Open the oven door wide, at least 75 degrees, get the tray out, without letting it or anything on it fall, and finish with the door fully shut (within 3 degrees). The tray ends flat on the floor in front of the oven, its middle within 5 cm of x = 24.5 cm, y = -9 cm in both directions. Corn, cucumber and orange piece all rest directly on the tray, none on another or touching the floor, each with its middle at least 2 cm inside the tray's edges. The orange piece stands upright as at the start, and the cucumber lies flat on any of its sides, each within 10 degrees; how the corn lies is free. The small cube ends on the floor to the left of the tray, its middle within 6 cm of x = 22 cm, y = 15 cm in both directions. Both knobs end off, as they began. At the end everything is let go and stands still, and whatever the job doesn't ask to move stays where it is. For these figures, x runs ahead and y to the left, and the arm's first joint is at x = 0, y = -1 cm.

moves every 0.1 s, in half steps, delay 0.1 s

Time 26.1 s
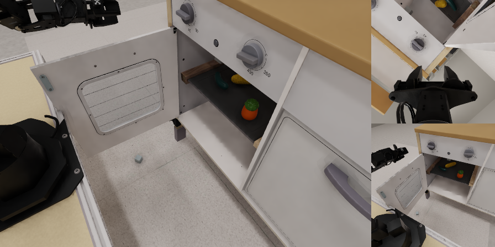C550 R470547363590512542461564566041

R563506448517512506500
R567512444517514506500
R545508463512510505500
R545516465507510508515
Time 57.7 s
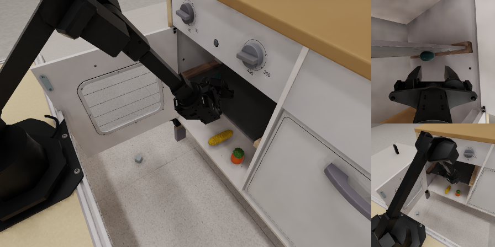C550 R521593364516533593402492519043

R515510510480468493500
R510514522477468492500
R504516535474468492500
R503520537485482495500
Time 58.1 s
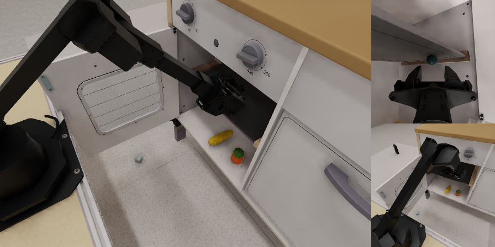C550 R526596366497548588400499497043

R496518541496492498500
R492520534
R495516524
R499510519497502499500
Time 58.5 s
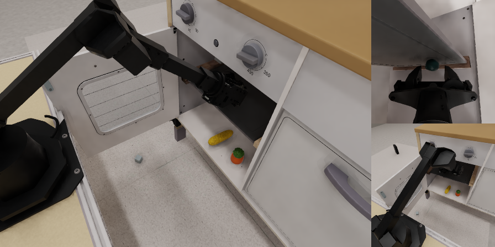C550 R524599373493549587400500492043

R501510518
R499508519
R497506515
R499502505
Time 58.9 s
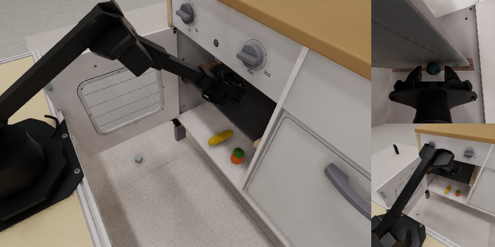C550 R524600375493550586400500492043

R500498496
R501498495500500500495
R501500497500500500495
R502498499500500500492
